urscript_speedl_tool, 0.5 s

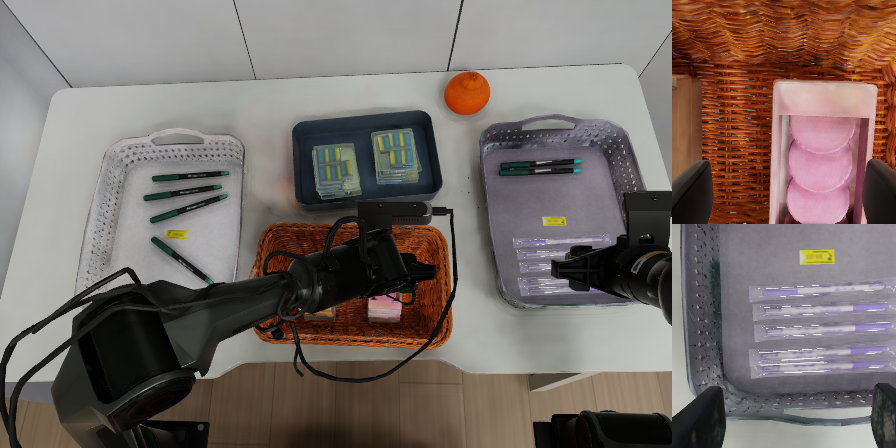R 309 661 227, 1 89 46, 100 0 -3, 64. L 17 750 241, 2 97 25, 100 -1 -3, 65. Camera 864, -5 92 40, 100 6 0

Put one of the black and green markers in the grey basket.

speedl(in_tool([0.000, 0.000, 0.000, 0.00, 0.00, 0.00]), a=5) # right
rq_move(89) # right
speedl(in_tool([0.043, -0.141, -0.012, 0.07, -0.15, -0.27]), a=5) # left
rq_move(161) # left
